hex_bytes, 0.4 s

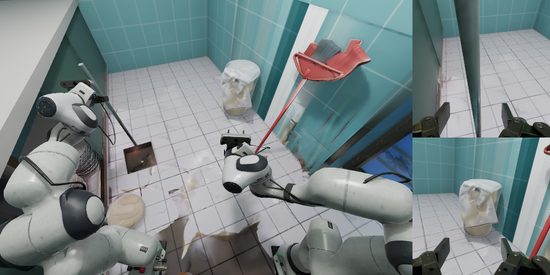R 155 643 567, 19 22 96, 98 -11 -17, 72. L -578 543 718, -10 54 84, 99 -1 12, 72. Camera 1122, 0 77 64, 100 0 0

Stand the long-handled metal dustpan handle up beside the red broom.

7F67EC7F680A8038072E980F7FF8138068158022E7
